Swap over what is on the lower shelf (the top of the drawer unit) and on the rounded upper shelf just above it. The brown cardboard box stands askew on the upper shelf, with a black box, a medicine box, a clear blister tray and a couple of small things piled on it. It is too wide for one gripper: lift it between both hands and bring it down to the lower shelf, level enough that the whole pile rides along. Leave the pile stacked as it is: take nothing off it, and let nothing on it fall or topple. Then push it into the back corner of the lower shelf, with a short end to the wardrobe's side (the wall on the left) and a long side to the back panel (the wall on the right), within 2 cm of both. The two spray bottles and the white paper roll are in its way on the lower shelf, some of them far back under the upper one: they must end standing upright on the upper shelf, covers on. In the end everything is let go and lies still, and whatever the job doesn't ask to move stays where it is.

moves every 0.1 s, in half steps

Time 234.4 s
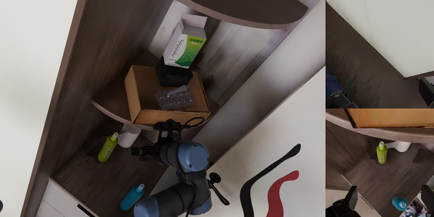C548 R583747401487586550597501523088 L443751365486588546597503525087

L509504506502502500500
L532518520504508501500
L570536542509516504500
L610554556513524505500
L646568558517530504500
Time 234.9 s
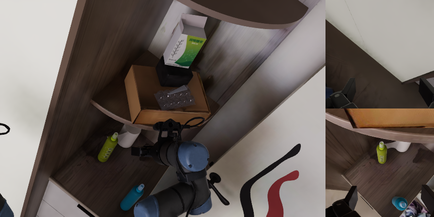C548 R583747401487586550597501523088 L457758372489584553599504514087

L676578547520534503500
L699584530525536500500
L709584505525538498500
L704580482524538494500
L688574461520536493500
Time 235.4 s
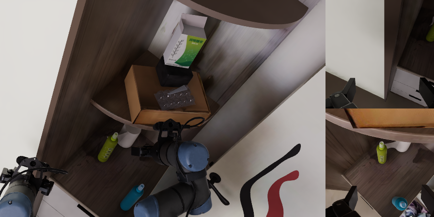C548 R583747401487586550597501523088 L502777375508573568599502486087

L660564450518532492500
L621548451514524493500
L574528465510516494500
L533510483503506497500
L507502496
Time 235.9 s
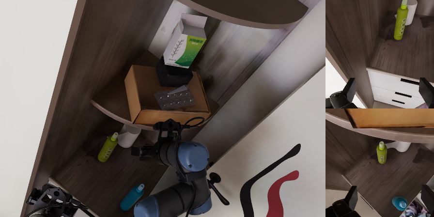C548 R583747401487586550597501523088 L523786367521567571596500471087

hold
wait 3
L503498503
L510496511502502500500
L521492526504506501500
L534492539504508501500
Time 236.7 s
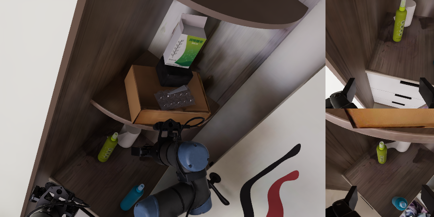C548 R583747401487586550597501523088 L525785370523566572595501469087

L549496551504510501500
L566502557504510501500
L582510561506512499500
L600518561508512500500
L618532557509514498500
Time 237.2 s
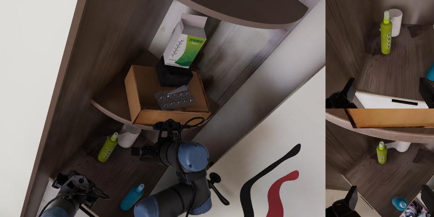C548 R583747401487586550597501523088 L543787383529562572592503461087

L633544547509514496500
L642556533510514494500
L647564515510514494500
L642570500508512494500
L631572487506512493500
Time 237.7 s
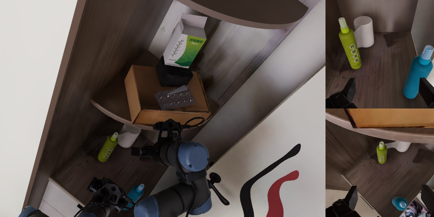C548 R583747401487586550597501523088 L575801388540556573587502451087

L617568477506510493500
L595560472506510493500
L572548474503506495500
L543530484
L520512493
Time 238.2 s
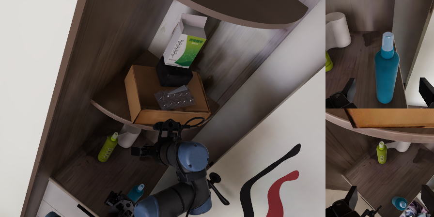C548 R583747401487586550597501523088 L593812383546552572585500447087

L504502499
hold
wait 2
R510502502 L506506508
R519504507 L512512517
R527504509502498500500 L515518522
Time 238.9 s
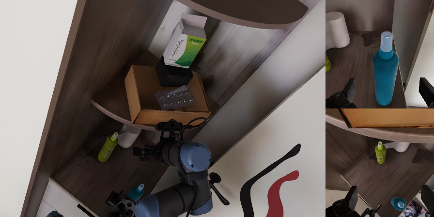C548 R585747401487586550597501524088 L595814385546552572585500447087

R525506508 L515518524
R525506508 L515518524
R524506510500498500500 L515516524
R524504510 L515516522
R523504508502498500500 L514514520
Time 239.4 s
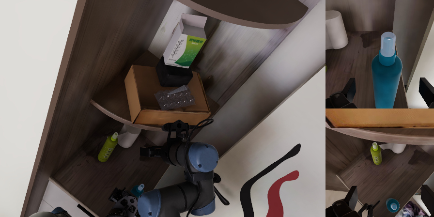C548 R591748403486585551597501525088 L598817390546552572585500447087

R523504508 L514516520
R523506508502498500500 L514514520
R527506509 L512514519
R529506509502496500500 L512512517
R530506511 L510514517
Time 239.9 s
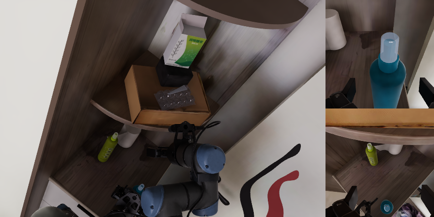C548 R596749405485584552596501527088 L601820394546552572585500447087

R521504507 L507510512
R521506507 L503504505500500500460
R525504508502498500500 L502500500502500500460
R532506512 L500500500502500500460
R530506511502496500500 L500500500500502500460
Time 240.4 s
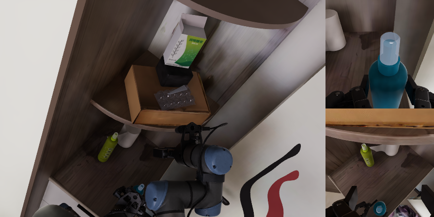C548 R603750407484584552596501528088 L602821396546552573585500447050

R531506510 L500500500500500500460
R531504510 L500500500500500500460
R525502508502498500500 L500500500500500500460
R522502510 L500488500500500500460
R522502510 L498476500
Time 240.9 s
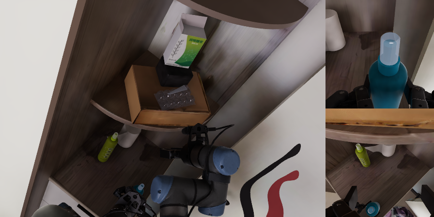C548 R609751409482583553595501530088 L601821396546552572584500446045

R525506508 L498466501
R523502508502498500500 L493466502
R524502510 L489468503500498500490
R524504510502498500500 L485470504
R524506510502498500500 L482472506500496500490
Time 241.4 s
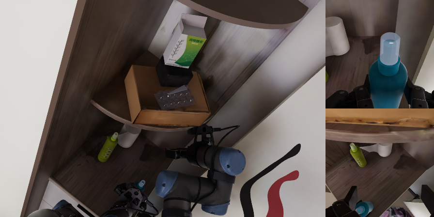C548 R614752411482583553595501531088 L599814396545552573585500447045

R522506510 L478474507500494498490
R522508510502498500500 L478476507500494498490
R522510510 L478478507500494500490
R522510510502498500500 L478476507
R520514511502498500500 L476476506500496500490
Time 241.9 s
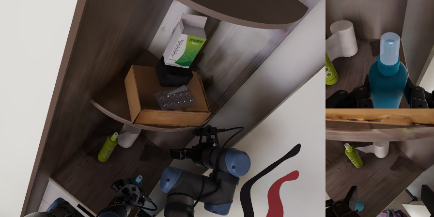C548 R619754413481582554594501533088 L594808398542552574587500451045

R520514511 L476476506500494500490
R520516511502498500500 L478478507500494500490
R518518511 L476476506
R516520510502496500500 L476476506500496500490
R514520510 L476476506500494500490
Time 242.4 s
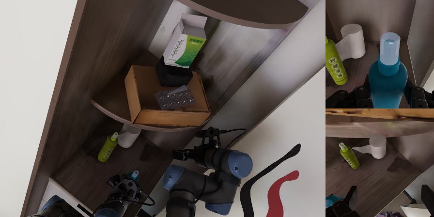C548 R623758415479581555594500535088 L589804400539552576589500454045

R516520510504498501500 L478476507500494500490
R512520511 L476476506500494498490
R510522511502498500500 L476476506
R508524510 L476478506500494500490
R508524510502498500500 L478478507
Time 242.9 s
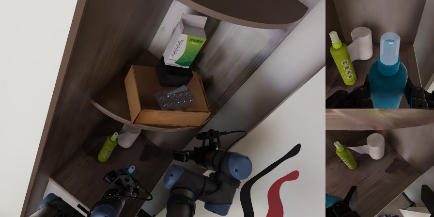C548 R626762418478580556593500536088 L583799401536552577591500458045

R505524512 L478478507500494500490
R503524511504498501500 L477474509
R502526509 L476476506500494500490
R502526509 L476476506
R502526509502498500500 L476478505502494500490
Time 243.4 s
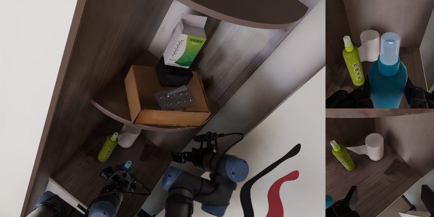C548 R626768420477579558593500537088 L578794403533552579592500461045

R500526510 L478476507502494500490
R500526508 L478476507500494500490
R498526510501498502500 L478474507500494500490
R498526510 L478472507
R498526510 L478474507500494500490
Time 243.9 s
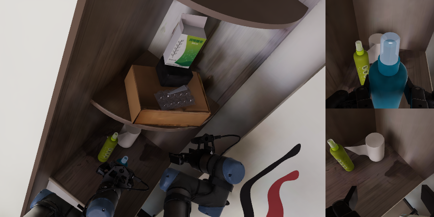C548 R626773422475577558592500539088 L573789404529552580594500465045

R498526508 L477474509
R498526508502500500500 L478474507500494498490
R498526508 L478474507
R498524510502498500500 L480472505500494500490
R498526510 L480472507500494500490
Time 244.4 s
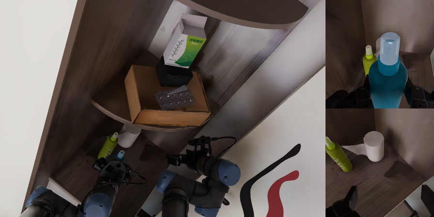C548 R626779424475577559592500539088 L568783406526552581595500469045

R496526509502498500500 L480470505502494500490
R496526509 L480472505502494500490
R496526509501498502500 L482470506
R496526509 L482470508500494500490
R496526509502498500500 L480470507
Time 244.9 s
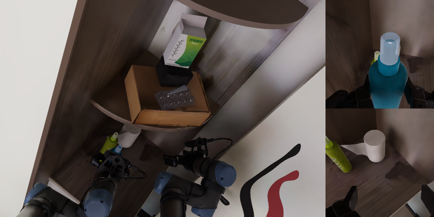C548 R625785426473576560592500540088 L564777407523552582596500473045

R498524508 L480472505500494498490
R498524510502500500500 L482472506500494498490
R495524511 L485470504500494500490
R493526513 L484468506500494500490
R493526511502498500500 L482468506
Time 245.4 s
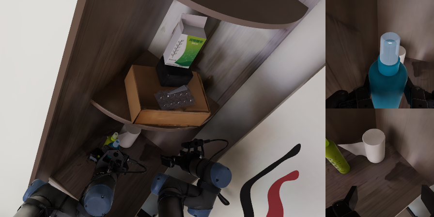C548 R624789428473575561592500540088 L560772408520552583597500477045

R495526511 L484470506502494500490
R495524511 L485470504502494500490
R495522513 L486468505500494500490
R493522513501502502500 L486468505500494498490
R490522514 L486466505
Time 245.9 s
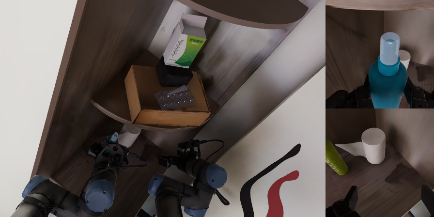C548 R623795431473574562592500540088 L556765410516552584598500482045

R490522514 L487468503500494500490
R490522514 L485466503500494500490
R492522515 L486468505500494500490
R492522515 L489468503502494500490
R490520516500502500500 L489466503
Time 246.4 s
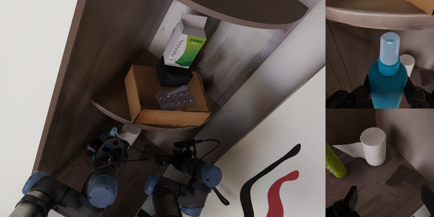C548 R621799434473573562592500540088 L554758411512552585599500486045

R490520516 L489466503500494500490
R487518518 L489466503
R489518518500502500500 L489466503500494498490
R489518518 L489466502502494500490
R490518516500504500500 L491466504502494500490
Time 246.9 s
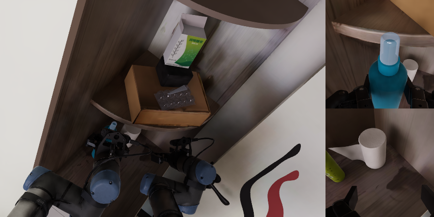C548 R618803438474573563592500538088 L551751412508552585600500490045

R487516518 L493466502500494500490
R486516517500504500500 L493466502
R487514519 L491466502500494500490
R487514519 L491466502502494500490
R487514519500502500500 L491466502500494500490
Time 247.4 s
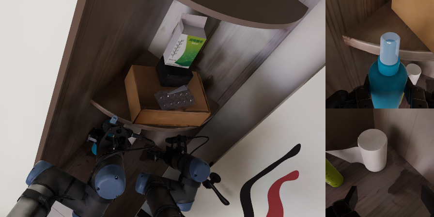C548 R616807442475573563593500536088 L549744412504552585600500495045

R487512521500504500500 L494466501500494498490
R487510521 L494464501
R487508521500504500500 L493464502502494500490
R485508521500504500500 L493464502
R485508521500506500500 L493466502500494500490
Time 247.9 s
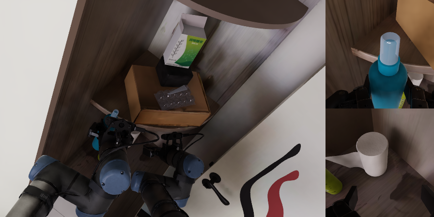C548 R612809447477573564594501533088 L548736413501552586600500499045

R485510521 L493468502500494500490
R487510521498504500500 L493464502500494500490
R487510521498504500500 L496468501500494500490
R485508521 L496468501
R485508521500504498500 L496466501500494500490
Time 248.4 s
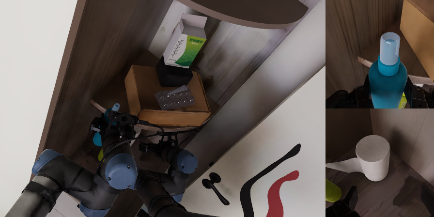C548 R609811451479574564595501530088 L546729413497552585600500503045

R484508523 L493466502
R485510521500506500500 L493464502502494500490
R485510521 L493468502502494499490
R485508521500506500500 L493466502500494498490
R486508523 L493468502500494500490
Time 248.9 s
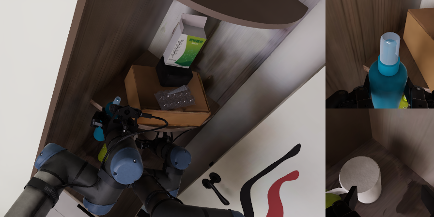C548 R606813456482574565596500527088 L545722414494552585600500507045

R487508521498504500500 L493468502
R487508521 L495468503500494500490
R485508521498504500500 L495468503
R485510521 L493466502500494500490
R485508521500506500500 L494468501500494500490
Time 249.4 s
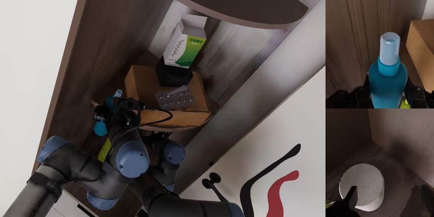C548 R603815460484575564597500524088 L544715415491552585599500510045

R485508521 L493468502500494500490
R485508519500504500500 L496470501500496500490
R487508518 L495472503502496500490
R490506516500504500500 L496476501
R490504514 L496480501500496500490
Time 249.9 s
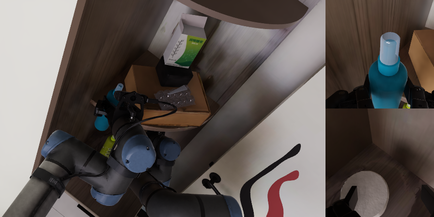C548 R600817464486575565598500521088 L542709415487552585599500515045

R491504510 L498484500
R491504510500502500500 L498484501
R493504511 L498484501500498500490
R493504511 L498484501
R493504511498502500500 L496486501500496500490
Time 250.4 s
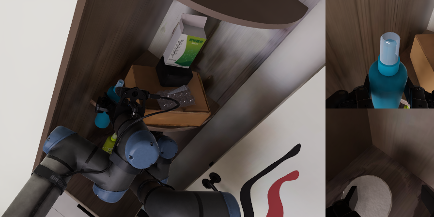C548 R598818466486575565598501520088 L541705415486552584599500517045

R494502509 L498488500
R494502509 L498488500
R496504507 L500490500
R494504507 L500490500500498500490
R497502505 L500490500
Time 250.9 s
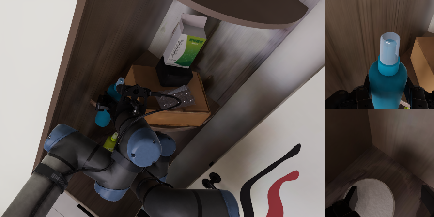C548 R597819467487576564598501519088 L541703415484552584598500518045

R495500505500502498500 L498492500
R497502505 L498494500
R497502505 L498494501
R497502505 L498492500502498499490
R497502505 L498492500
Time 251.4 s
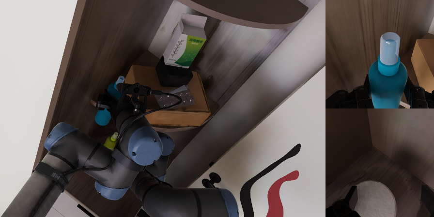C548 R597819468488576564598500518088 L541702416484552584598500519045

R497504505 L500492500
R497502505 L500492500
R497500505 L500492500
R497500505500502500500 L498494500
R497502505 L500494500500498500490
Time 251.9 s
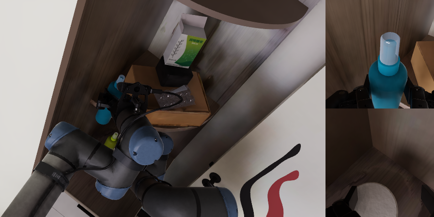C548 R596819469489576564598500518088 L541700416484551584598500519045

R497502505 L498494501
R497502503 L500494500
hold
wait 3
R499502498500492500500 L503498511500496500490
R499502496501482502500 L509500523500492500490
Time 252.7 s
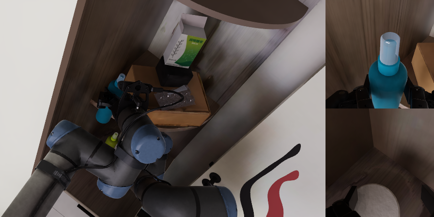C548 R595820469488576564598500518088 L541700416483552584598500520045

R502502492501476502500 L511500530500488500490
R501500494501476502500 L511502530500488500490
R502500492502478500500 L511500530500488500490
R501500494502478500500 L511502530500488500490
R502502492502476500500 L512500528500488500490
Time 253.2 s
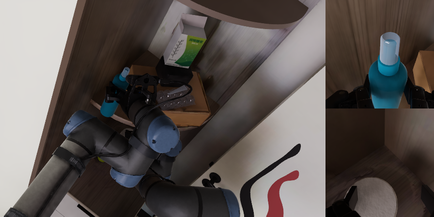C548 R595820468474575561592501538088 L543700424474551582595500531045

R500502492500476500500 L512502528500488500490
R502502492500476502500 L512500528500490500490
R502500492501478502500 L511502530500488500490
R502500492501476502500 L511500530500488500490
R500502492502476500500 L511502530500488500490
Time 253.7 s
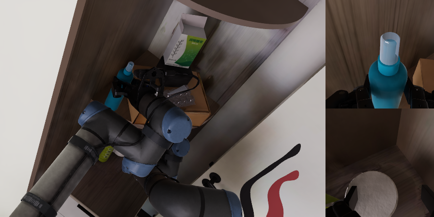C548 R595820466462574556583501555088 L546700430466551579592500540045

R501502494500476500500 L511502530500490500490
R502502492502478500500 L511502530500488500490
R502500492502478500500 L511502530500488500490
R502500492501476502500 L509502529500488500490
R501500494500476502500 L509504531500490500490
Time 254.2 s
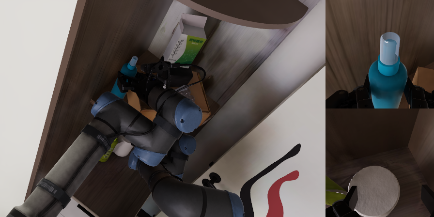C548 R595820464451573548571501570088 L548700437459551575588500548045

R502502492501476502500 L507504531500490500490
R500502492502478500500 L505504530500490500490
R502502492502476500500 L505504530500488500490
R502500492502478500500 L505504530500488500490
R502500492501476502500 L505506530500490500490
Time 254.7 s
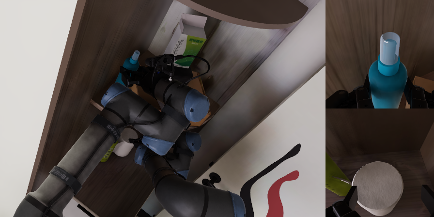C548 R595821463443572539557501582088 L550701444453551572583500555045

R502500492501476502500 L503506532500490500490
R502500492500476500500 L501506531500490500490
R502502492502478500500 L500508527500492500490
R502502492502478500500 L500512518500494500490
R502500492501476502500 L499514512
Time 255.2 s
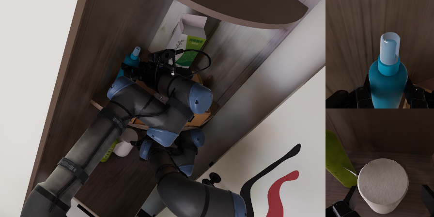C548 R595821461436571528540500592088 L550703450449551569580500560045

R502500492500476502500 L499514506
R502500492501476502500 L500512502500498502514
R502502492502478500500 L498510500498498501514
R501500494502486500500 L498502500500500500514
L500502502500500500509
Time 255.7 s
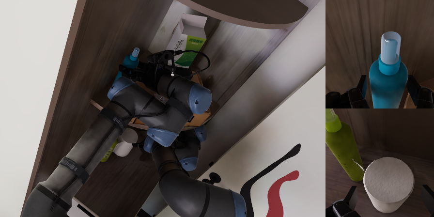C548 R595821459432571518525500597088 L550705450448552568579500561059

hold
hold
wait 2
L506502491
L512500484
L515498481
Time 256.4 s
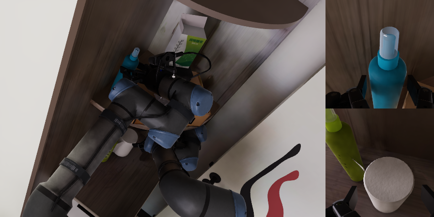C548 R595821459431571518525500597088 L552705449447551568579501561059

L513494482
L510494484
L505494487
L503492488500504498500
L500492490
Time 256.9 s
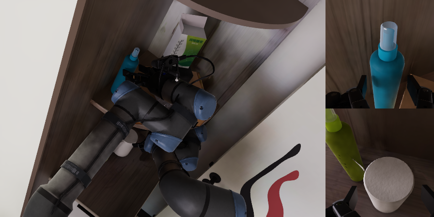C548 R595821459431571518525500597088 L554704446448552568580500560059

L501488488500506500500
L500490490500506500500
L500490490
L500492490500504500500
L500492492
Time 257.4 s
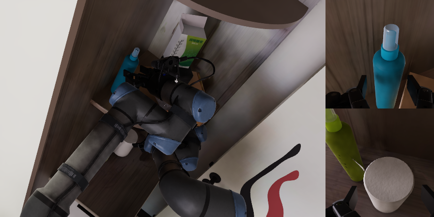C548 R595821459431571518525500597088 L554703444451552570582500557059

L502492492500504500500
L501492494
L499494494500504500500
L499494494
L499494494500504500500
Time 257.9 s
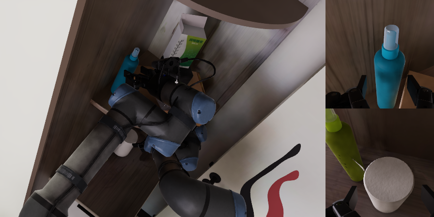C548 R595821459431571518525500597088 L554702443452552571583501555059

L501494494
L499494494
L499494496500502500500
L499494494
L501494494500504500500
